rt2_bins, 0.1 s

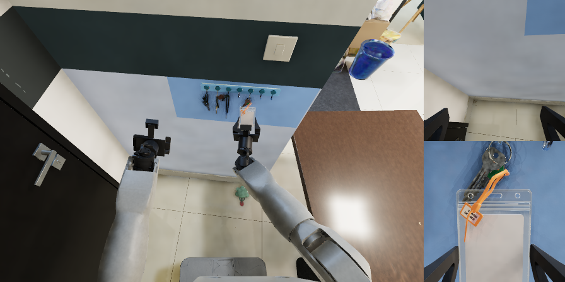R 700 -93 196, 99 -13 11, -14 -98 12, 67. L 595 292 214, 78 9 -62, -2 -98 -17, 89. Base. Camera 161 58 941, 50 0 -86, 0 -100 -1

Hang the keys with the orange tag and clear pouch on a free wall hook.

0 130 128 127 128 122 128 82 128 128 128 128 128 128 3 128 128 128
